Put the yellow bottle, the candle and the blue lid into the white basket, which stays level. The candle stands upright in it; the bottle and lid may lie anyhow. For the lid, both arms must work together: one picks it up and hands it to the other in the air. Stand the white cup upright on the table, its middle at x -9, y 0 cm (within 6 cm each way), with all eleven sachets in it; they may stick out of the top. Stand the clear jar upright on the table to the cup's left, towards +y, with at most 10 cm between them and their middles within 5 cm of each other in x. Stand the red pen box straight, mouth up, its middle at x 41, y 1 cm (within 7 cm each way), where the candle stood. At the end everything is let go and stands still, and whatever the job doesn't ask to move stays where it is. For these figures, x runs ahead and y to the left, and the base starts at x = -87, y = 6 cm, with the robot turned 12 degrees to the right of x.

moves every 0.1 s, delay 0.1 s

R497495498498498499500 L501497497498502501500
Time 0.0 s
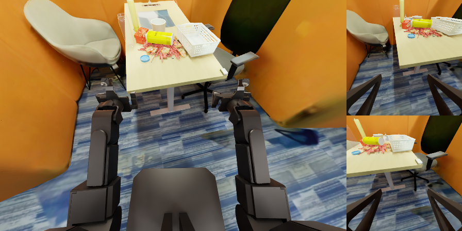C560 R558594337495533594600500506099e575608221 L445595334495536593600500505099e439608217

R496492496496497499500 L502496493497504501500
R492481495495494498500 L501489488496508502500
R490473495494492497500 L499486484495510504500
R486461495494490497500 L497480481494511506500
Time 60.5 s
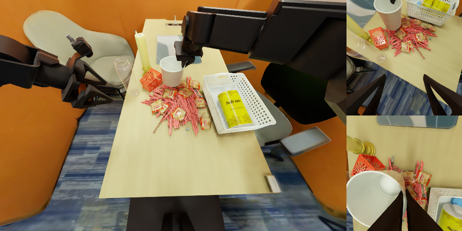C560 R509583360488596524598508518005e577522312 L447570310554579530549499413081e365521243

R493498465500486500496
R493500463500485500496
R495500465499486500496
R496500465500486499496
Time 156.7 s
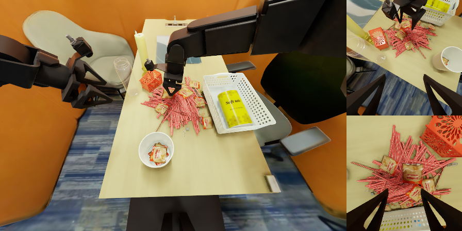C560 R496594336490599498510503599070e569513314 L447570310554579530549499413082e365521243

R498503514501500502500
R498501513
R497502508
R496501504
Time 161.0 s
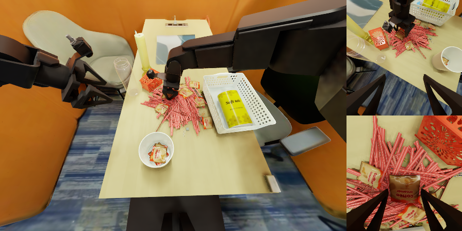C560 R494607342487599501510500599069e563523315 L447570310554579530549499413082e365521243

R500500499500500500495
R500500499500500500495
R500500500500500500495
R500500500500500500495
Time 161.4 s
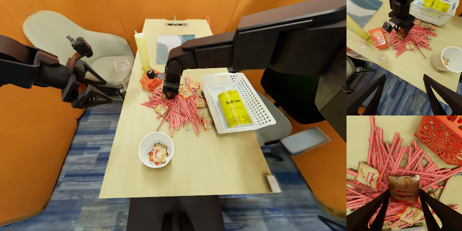C560 R494608342487599501510500599062e563523315 L447570310554579530549499413082e365521243

R500500500500500500495
R500500500500500500495
R500500500500500500495
R500500500500500500508
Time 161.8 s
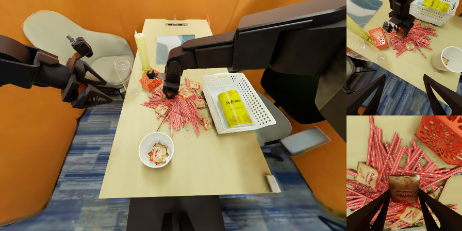C560 R494608342487599501510500599060e563523315 L447570310554579530549499413082e365521243

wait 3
R500498500
R500496500
R500492501
R500488502501500500500
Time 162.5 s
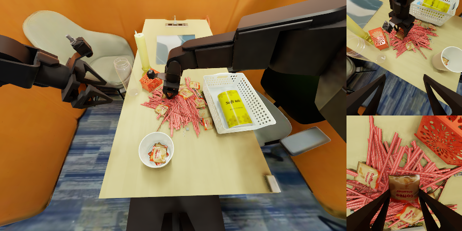C560 R494608342487599501510500599060e563523315 L447570310554579530549499413082e365521243

R500484503
R500481503
R500482505
R499484507503500502500
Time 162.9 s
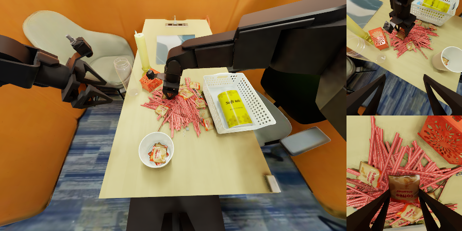C560 R494606341489599500509501600060e563522315 L447570310554579530549499413082e365521243

R500487506
R500488506
R501488507
R501488508
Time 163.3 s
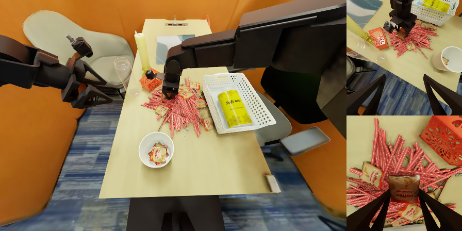C560 R494606340489599500509501600060e563522315 L447570310554579530549499413082e365521243

R502490507
R501494504
R500497501
R499498500
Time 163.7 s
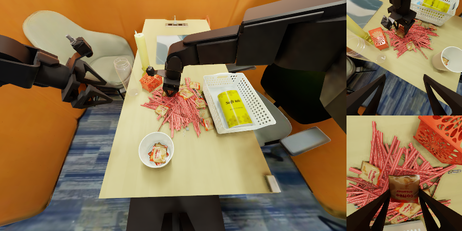C560 R494603342488599502509499600060e564520315 L447570310554579530549499413082e365521243

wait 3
R500494498
R500489495500499499500
R498484485500495499500
R497482477500493499500
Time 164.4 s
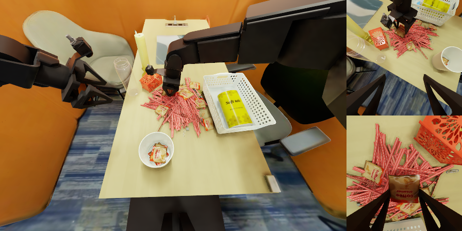C560 R494600340488599503507498600060e565518315 L447570310554579530549499413082e365521243

R495483468499491499500
R495484464499490499500
R495487467499491499500
R495490466499490499500e504498499
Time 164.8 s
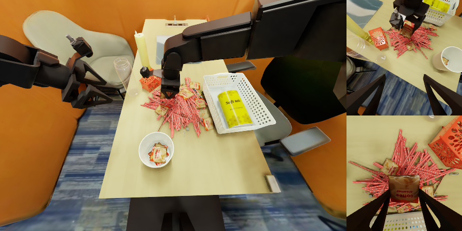C560 R493594330490599502497498600060e567514314 L447570310554579530549499413082e365521243

R495492464499489498500e502500500
R494493459499489499500
R494495457499488498500
R494494458500487498500
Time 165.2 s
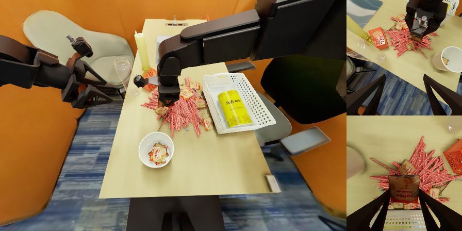C560 R491590317492600500484499599060e568512314 L447570310554579530549499413082e365521243

R493494460500487498500
R491496457500487498500
R490498456500487498500
R492498456500486497500e477490501
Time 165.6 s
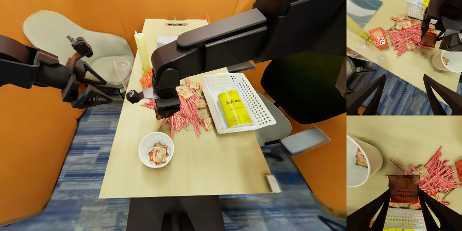C560 R490588301494600500469498595060e564510314 L447570310554579530549499413082e365521243

R493499457500486497500e474489501
R494501458500486497500
R496504459499488497500
R498505471499491497500
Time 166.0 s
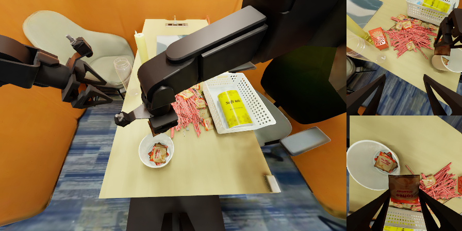C560 R487586289496600501456498590060e557507314 L447570310554579530549499413082e365521243

R499505475499492498500e480493499
R499505479499494498500e480492499
R500503479500493497500
R499503481499494497500
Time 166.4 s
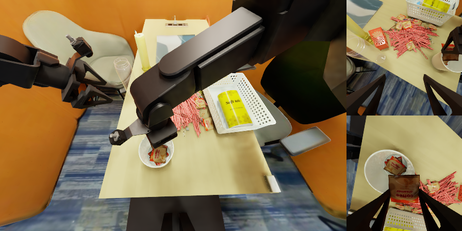C560 R486587281497600500448498585060e551506314 L447570310554579530549499413082e365521243

R500504484499495497500
R500504486499497498500
R501503488499497498500
R501504488499496498500e488497499
